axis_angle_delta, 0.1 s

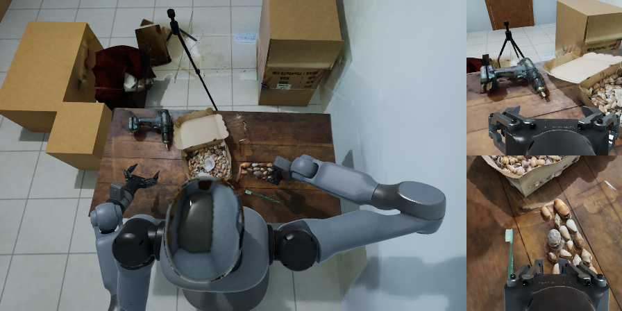R 305 -200 66, 12 33 -94, 93 -36 0, 25. L 307 340 156, 79 -19 -58, -25 -97 -3, 103. Camera -8 -49 1211, 34 1 -94, 4 -100 0

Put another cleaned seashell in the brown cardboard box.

right position: -0.1 -2.7 -1.4; rotation: -0.21 0.02 -0.98 2.7; gripper: 2.5
